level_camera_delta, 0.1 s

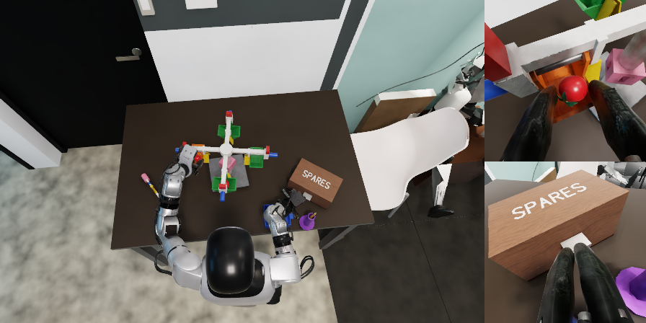R 245 1117 407, 74 43 52, 57 1 -82, 0. L -173 1019 528, 32 62 71, 92 0 -40, 31. Camera 1198, 1 89 45, 100 -1 0

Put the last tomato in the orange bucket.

R500500500500500500500 L500500500500500500495
